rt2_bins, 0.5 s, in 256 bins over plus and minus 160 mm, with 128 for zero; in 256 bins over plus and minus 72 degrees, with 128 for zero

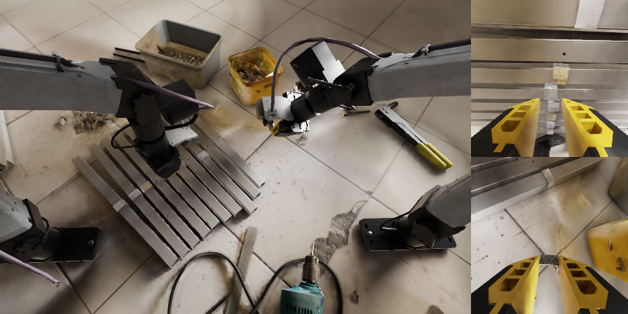R 277 -117 67, 22 50 -84, 94 11 31, 25. L 170 166 47, -6 7 -100, -73 -69 0, 30. Camera -86 0 547, 49 -2 -87, -3 -100 1

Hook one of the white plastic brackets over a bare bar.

0 136 140 125 162 138 89 255 148 74 144 105 107 133 137
